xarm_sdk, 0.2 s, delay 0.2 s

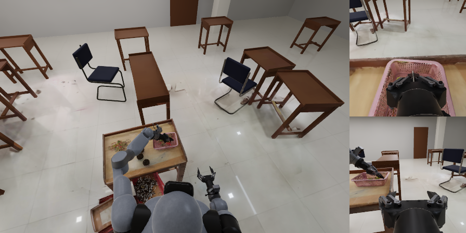R 409 -196 314, 95 18 -27, 19 -98 0, 90. L 694 59 220, 26 -70 -67, -94 -35 0, 4. Camera -78 11 1427, 66 3 -75, 6 -100 1
right.set_servo_cartesian([409.1, -195.7, 313.8, -179.0, -74.3, 9.8])
right.set_gripper_position(850)
left.set_servo_cartesian([694.4, 58.8, 220.2, 179.9, -48.1, -69.6])
left.set_gripper_position(42)

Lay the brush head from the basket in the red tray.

left.set_servo_cartesian([682.8, 47.2, 286.1, 179.3, -48.0, -67.3])
left.set_gripper_position(0)
